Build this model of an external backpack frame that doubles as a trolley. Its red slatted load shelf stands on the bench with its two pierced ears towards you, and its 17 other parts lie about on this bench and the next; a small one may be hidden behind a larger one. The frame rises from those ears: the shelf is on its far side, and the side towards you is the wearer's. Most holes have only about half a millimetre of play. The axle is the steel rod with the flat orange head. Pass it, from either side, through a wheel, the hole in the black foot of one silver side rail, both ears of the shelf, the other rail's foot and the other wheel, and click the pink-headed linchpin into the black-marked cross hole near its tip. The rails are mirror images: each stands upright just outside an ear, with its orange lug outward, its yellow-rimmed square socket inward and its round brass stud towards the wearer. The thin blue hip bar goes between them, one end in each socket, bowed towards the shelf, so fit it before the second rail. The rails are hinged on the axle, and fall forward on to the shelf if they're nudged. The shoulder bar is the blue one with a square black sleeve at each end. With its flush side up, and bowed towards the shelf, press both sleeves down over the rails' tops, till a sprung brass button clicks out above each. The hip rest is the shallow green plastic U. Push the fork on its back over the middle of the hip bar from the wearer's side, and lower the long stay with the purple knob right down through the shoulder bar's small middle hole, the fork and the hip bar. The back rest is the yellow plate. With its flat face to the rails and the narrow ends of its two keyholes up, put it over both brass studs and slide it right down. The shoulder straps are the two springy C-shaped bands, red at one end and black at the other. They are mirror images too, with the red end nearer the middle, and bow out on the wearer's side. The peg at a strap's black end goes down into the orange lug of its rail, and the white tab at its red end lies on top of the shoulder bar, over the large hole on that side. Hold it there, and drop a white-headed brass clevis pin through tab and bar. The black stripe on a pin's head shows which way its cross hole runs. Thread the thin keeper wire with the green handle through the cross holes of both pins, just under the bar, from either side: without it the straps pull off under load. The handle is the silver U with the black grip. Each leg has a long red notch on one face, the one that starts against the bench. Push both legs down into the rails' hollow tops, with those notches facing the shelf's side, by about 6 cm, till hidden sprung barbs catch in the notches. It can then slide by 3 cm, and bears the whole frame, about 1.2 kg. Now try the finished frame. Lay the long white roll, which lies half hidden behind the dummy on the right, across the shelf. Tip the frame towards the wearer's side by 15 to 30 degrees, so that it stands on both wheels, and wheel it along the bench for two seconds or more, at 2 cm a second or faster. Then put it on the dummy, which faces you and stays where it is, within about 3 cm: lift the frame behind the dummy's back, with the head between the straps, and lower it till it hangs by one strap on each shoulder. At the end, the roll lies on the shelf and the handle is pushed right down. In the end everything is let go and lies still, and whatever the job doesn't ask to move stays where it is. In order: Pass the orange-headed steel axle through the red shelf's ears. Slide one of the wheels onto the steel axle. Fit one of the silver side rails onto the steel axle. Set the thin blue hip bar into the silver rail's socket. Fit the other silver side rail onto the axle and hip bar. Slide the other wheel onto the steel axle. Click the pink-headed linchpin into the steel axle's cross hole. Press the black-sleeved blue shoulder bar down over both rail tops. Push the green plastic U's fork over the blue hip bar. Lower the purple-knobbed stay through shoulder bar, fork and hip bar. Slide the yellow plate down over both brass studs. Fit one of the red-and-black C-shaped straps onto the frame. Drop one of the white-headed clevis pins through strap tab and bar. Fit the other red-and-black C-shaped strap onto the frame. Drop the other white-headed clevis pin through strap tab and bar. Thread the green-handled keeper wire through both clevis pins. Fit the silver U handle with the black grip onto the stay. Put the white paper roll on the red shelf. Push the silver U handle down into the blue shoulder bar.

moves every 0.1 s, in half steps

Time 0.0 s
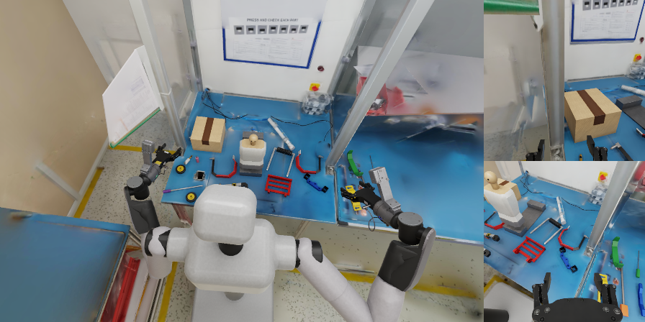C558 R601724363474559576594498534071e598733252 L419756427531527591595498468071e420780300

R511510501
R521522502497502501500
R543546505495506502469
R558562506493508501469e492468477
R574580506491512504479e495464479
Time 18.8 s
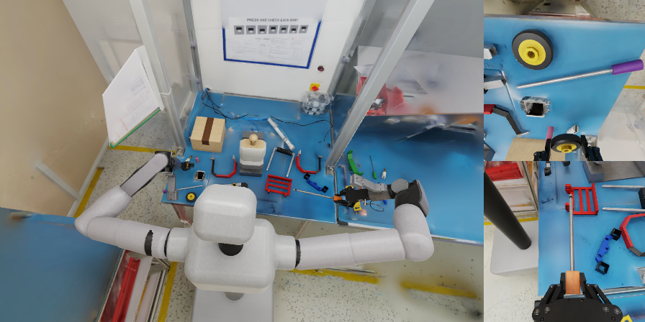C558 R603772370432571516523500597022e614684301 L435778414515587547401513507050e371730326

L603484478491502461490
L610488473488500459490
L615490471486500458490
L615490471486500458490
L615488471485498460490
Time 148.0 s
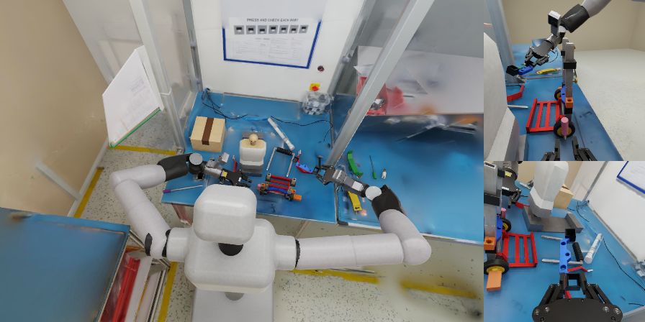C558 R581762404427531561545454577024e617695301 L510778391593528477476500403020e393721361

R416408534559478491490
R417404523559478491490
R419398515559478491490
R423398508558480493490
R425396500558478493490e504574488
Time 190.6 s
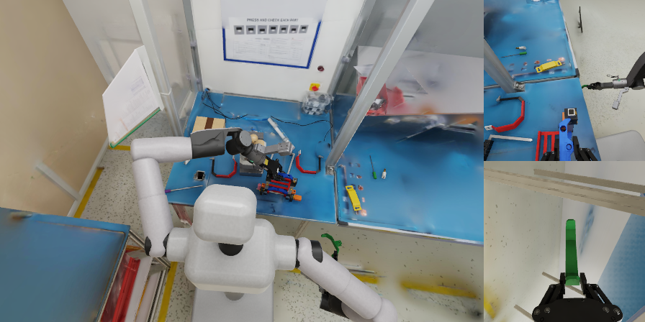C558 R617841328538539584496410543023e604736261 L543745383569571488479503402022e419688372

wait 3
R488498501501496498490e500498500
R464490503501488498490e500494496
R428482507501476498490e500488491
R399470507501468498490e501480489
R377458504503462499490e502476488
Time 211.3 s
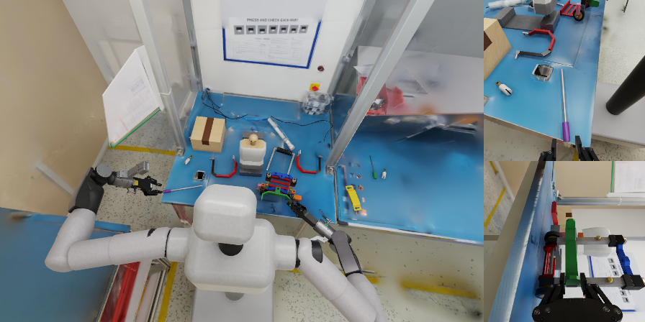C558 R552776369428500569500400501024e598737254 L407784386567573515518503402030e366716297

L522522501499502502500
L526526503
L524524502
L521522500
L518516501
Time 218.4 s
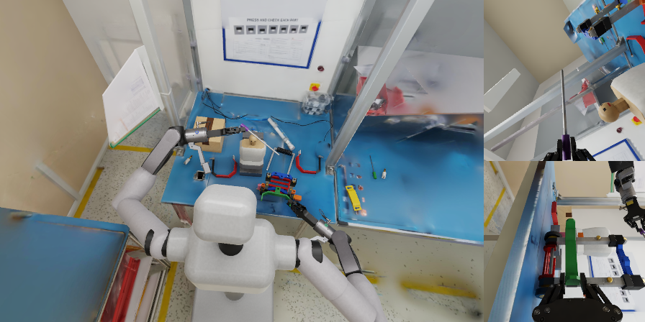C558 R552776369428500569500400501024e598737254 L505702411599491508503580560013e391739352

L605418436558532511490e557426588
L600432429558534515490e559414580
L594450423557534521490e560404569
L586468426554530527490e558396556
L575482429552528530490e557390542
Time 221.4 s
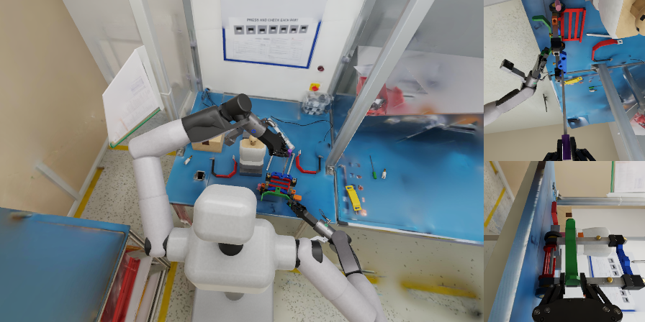C558 R552776369428500569500400501024e598737254 L540700382571569486523496597013e424678369

L499508502496500503490
L499506502
hold
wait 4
L500504500
L500508500
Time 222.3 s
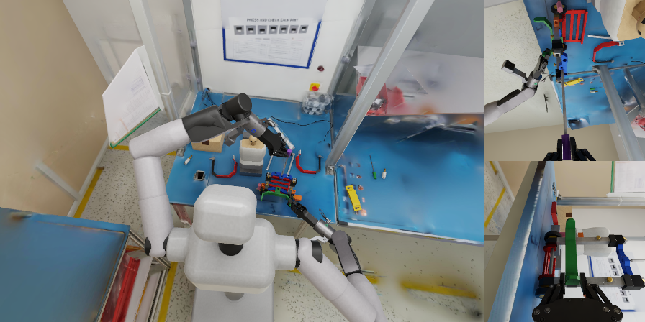C558 R552776369428500569500400501024e598737254 L540701382570570485523497597013e424678369

L500512500
L500512500
L500506500e494490494
Le495488493
hold
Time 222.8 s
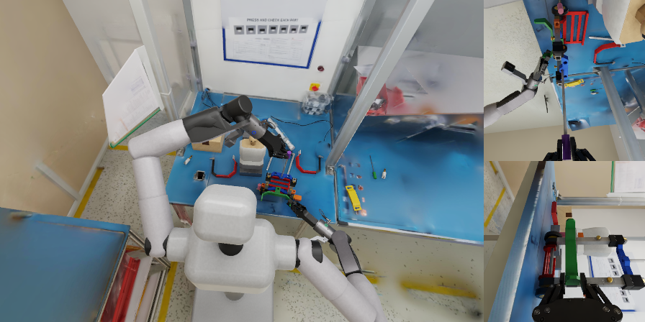C558 R552776369428500569500400501024e598737254 L540702382570570485523497597013e423678368

hold
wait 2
L500512500
L499526502
L499544502
L500552500
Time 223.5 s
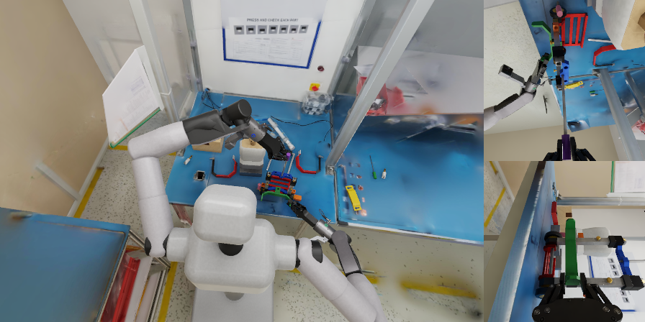C558 R552776369428500569500400501024e598737254 L540708383570570486523496597013e422680369

L499556497
L498554499e487514502
L498556499e489514503
L497556501
L498556499
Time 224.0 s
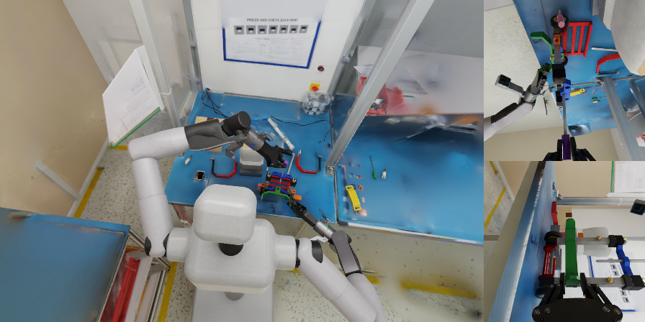C558 R552776369428500569500400501024e598737254 L540721382570570486523497597013e420685371

L500556500
L499548502
L498540499
L498522499
L498508499
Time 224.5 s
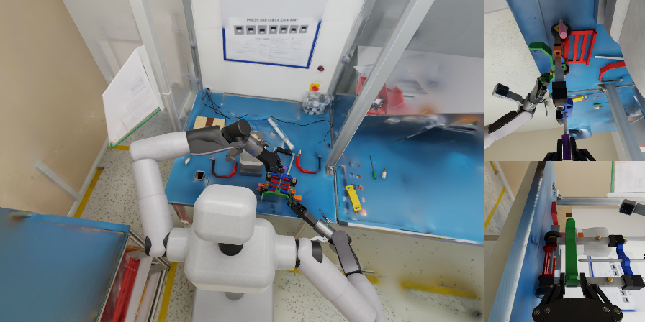C558 R552776369428500569500400501024e598737254 L540730383570570485523497597013e419690372

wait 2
L500506500
L500510500
L500508500
L499504502
hold
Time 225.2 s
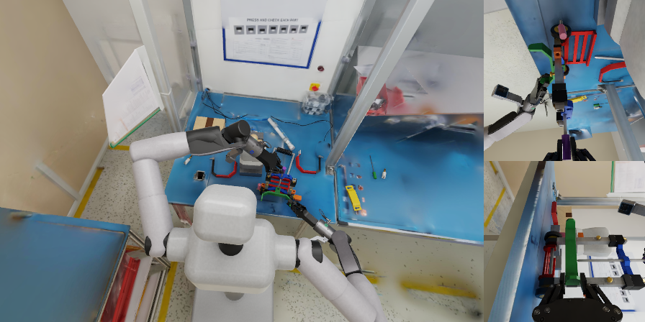C558 R552776369428500569500400501024e598737254 L540731383570570485523497597013e418690372

hold
hold
hold
L501502498
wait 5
L501508498
L500514500
L500518500
L500518500
L500512500
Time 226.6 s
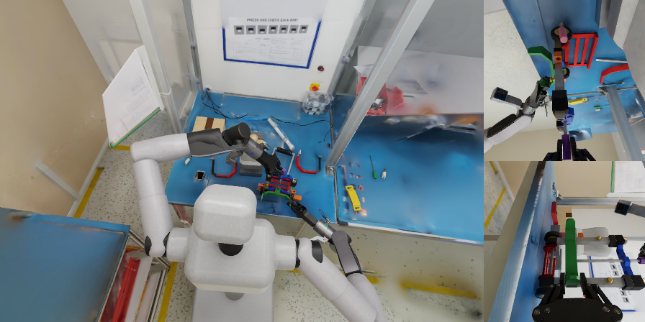C558 R552776369428500569500400501024e598737254 L540734382570570485523497597013e418692373

L498504499
hold
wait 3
L500508500
L499516502
L500522500
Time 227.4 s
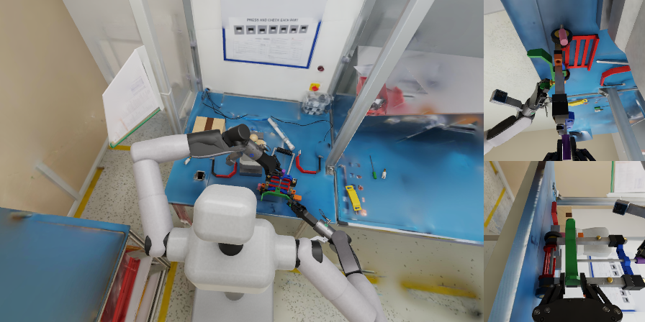C558 R552776369428500569500400501023e598737254 L540736382570570485523497597013e418693373

L500522500
L500522500
L500522500
L500514500
L500504500
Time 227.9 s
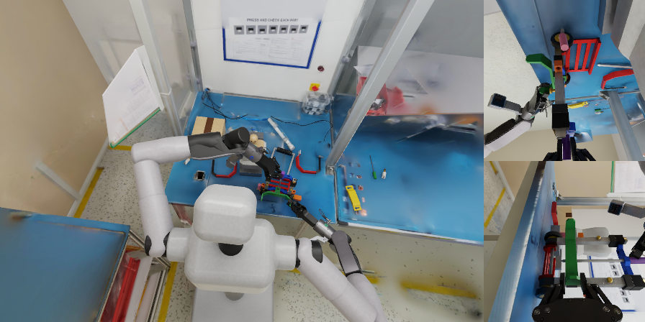C558 R552776369428500569500400501023e598737254 L540740382570570485523497597013e418695373

L500504500
L500504500
L500504500
L499504502
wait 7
R500500500500500500514
R500500500500500500511
R500500500500500500509
hold
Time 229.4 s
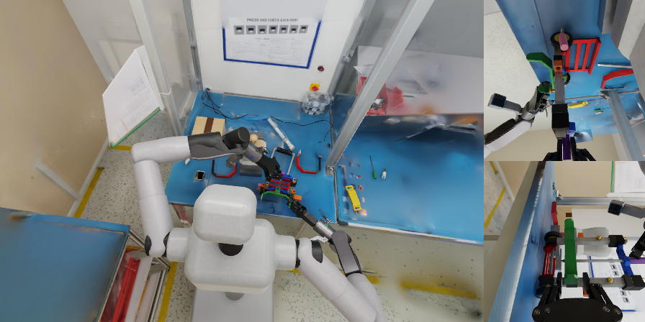C558 R552776369428500569500400501033e598737254 L540740383570570485523497597013e418695373

hold
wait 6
R506500494
R514500487
R524502477
R529504472
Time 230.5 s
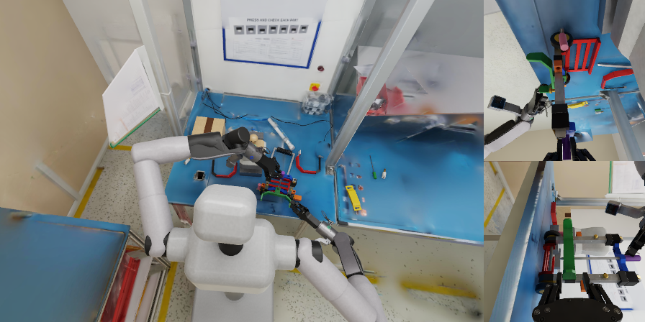C558 R555775366428499569501400500033e598735253 L540740383570570485523497597013e418695373

R531504471
R531504471
R543500492491510504500
R554496513486520509500
R570496526482530513519
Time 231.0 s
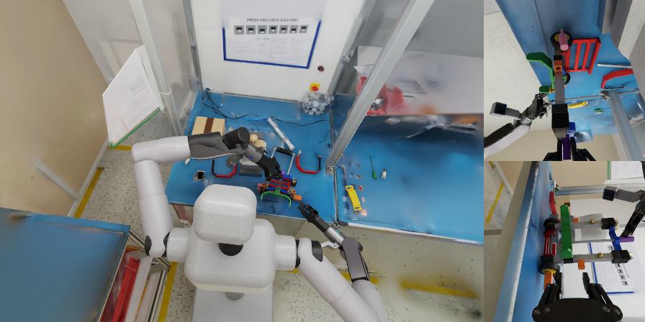C558 R564774364433500574504400504033e596732250 L540740383570570485523497597013e418695373

R583498531477534517519
R588502531477534517512
R589508532479534518500e499492497
R589512530479532523500e502498501
R590510531481532526500
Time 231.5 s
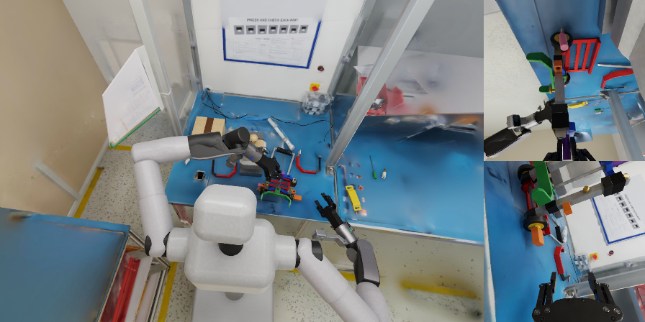C558 R589775374461506592531407519052e596729248 L540740383570570485523497597013e418695373

R587512529482530529500
R582516524481526531500
R580518516480524532500e509498509
R576518511479524534500e501504503
R574510506481524540500
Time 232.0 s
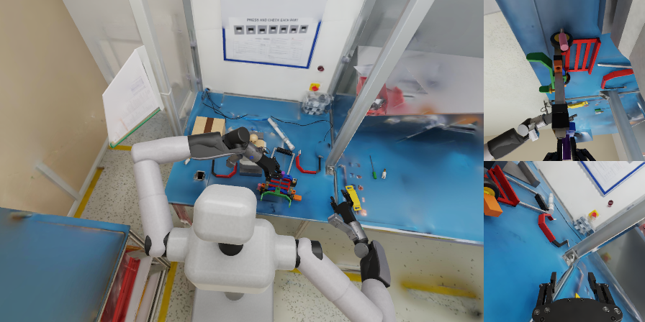C558 R608778379480513597560424523052e599727251 L540740383570570485523497597013e418695373

R569512499481522544500
R565518485477518547500e503492499
R563522475478514549500e494502494
R566512470480516550500
R565514464475516550500
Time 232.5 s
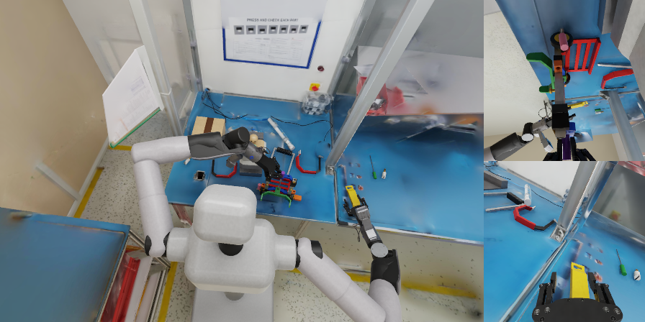C558 R627781375488526596593469520052e601724252 L540740383570570485523497597013e418695373

R551518460473514547500e488504489
R543522458471512541500e484518487
R536506472482510529500
R526502482488506518500
R510504490494502511500e493516496
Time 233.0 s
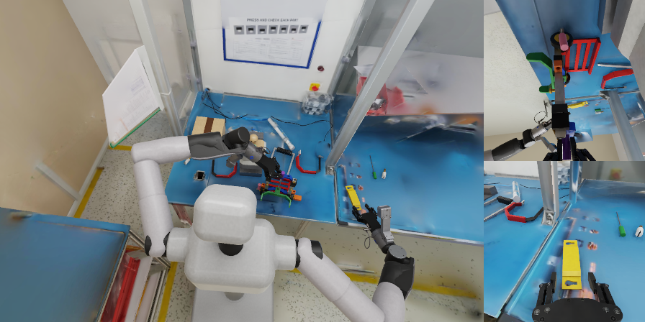C558 R634785367485541590599501516052e600724250 L540740383570570485523497597013e418695373

R505502496e491520495
R504496500
hold
hold
hold
R498506508
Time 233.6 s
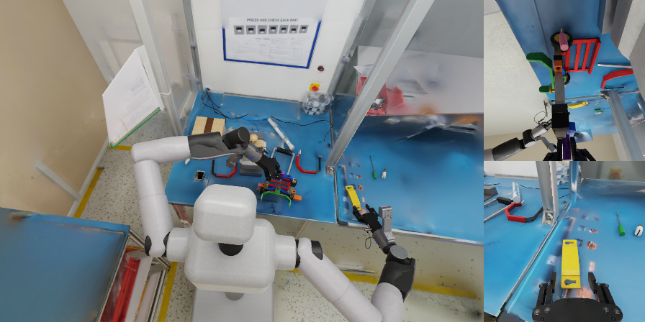C558 R635785367485540590599502515052e599727250 L540740383570570485523497597013e418695373

R495510518
R494514528500502500500e501526510
R494516533e502530513
R494508533
R495508527
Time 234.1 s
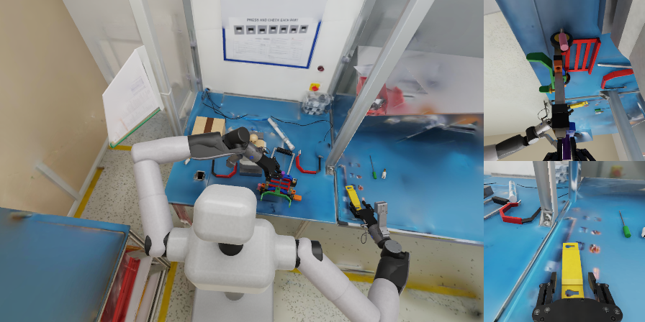C558 R633788374486540591599502515052e600731253 L540740383570570485523497597013e418695373

R496508520
R498508517
R500504509
hold
R502502501499500497460
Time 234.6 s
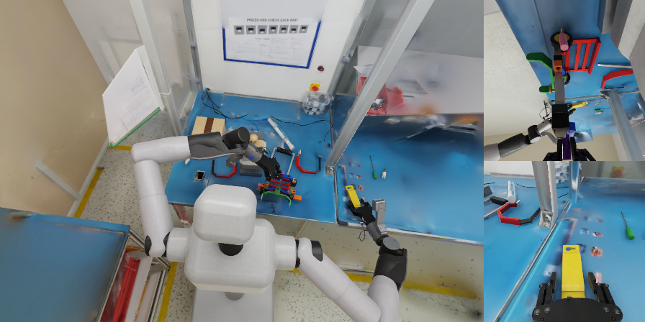C558 R633790376486540590599502515046e601731255 L540740383570570485523497597013e418695373

R502500501499500497460
R499500502500500500461
R499500502500500500467
R499500502500500500467
R499500502500500500467
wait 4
R500484500
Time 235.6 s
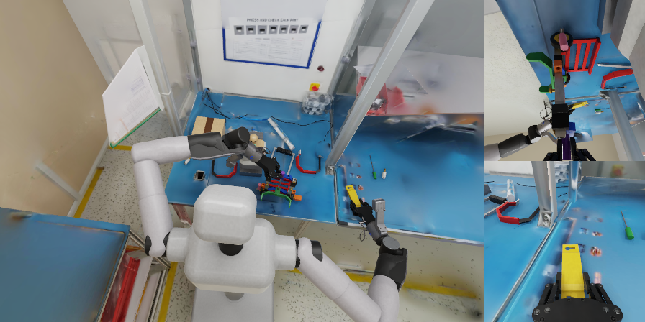C558 R633790376486541590599501515035e601731255 L540740383570570485523497597013e418695373

R498468499
R500444500
R499432497
R479442500510496490490
R459460500519492481490e467522473
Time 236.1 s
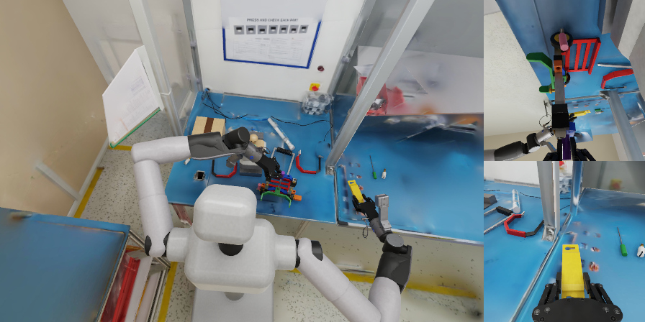C558 R631777377486538592599496516035e598729251 L540740383570570485523497597013e418695373

R432460500526488473490e453534465
R417446503535486469490
R404440501539482466490
R400440496540482465490
R414446495534484471490
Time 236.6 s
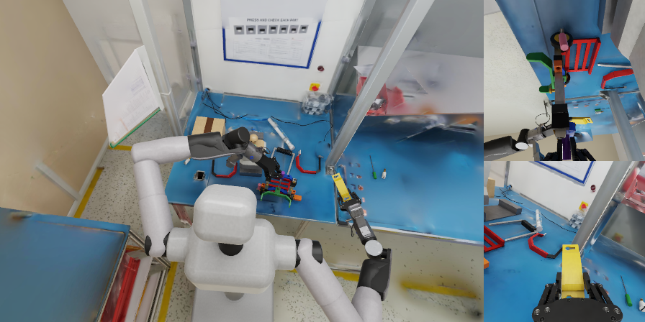C558 R609764377480513597588460524035e587736243 L540740383570570485523497597013e418695373

R428452495528486477490
R454466496520492484490
R468476496514494491490
R485488499506498497490
R496496500
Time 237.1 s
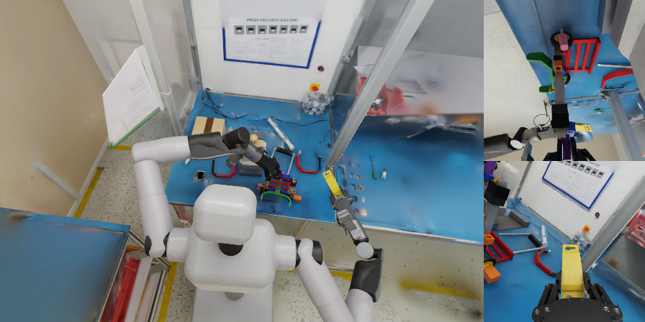C558 R599758376475503597582448523035e582739241 L540740383570570485523497597013e418695373

hold
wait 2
R500498500502500496490e500500500
R501492503504500488490e504494500
R499484506508500481490e511486501
R491476509513498473490e518478501
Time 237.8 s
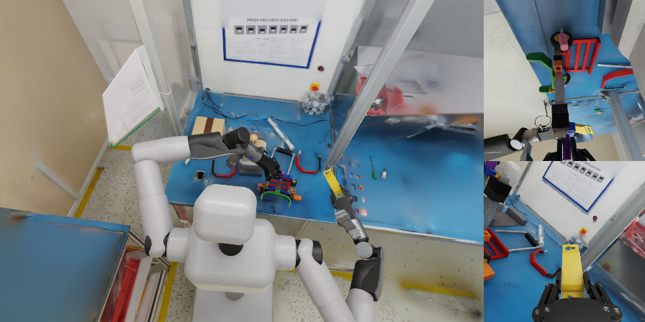C558 R600756377476501597578441520035e583738242 L540740383570570485523497597013e418695373

R480468507517496468490e521472502
R465458506521490466490e525468504
R449452502525484466490e528466506
R435450494528480470490e529464509
R421452487526474473490e529462509
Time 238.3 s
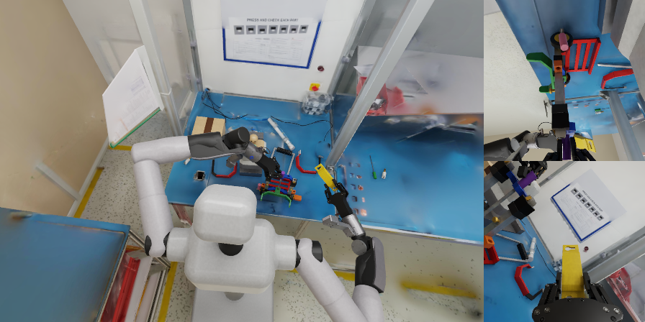C558 R588744377463487592553416510035e590730243 L540740383570570485523497597013e418695373

R410456477526470478490e528464511
R410460469524466486490e527466513
R414470462519466490490e525470513
R423476461515468492490e520472513
R438480464511474497490e517478511
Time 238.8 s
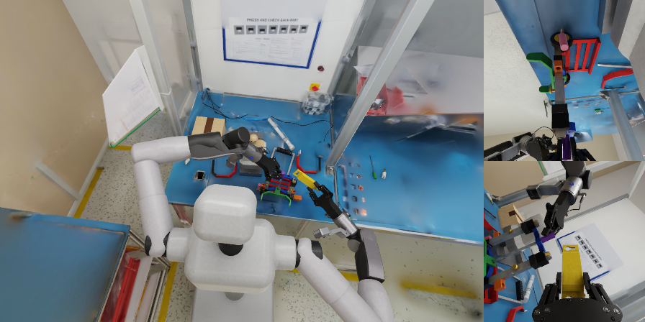C558 R567735368438476575541409505035e596723246 L540740383570570485523497597013e418695373

R454486471507480499490e513482509
R472492480504486500490e508490507
R489498492e505496503
hold
hold
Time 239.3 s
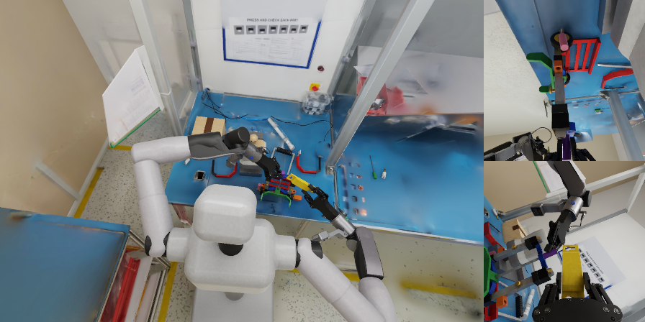C558 R562733365432474569541409506035e597721247 L540740383570570485523497597013e418695373

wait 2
R495508497500498496490
R488514493502494492490
R476524489507488483490
R466532486510484478490e494548506
R462544502512482474490e509552525
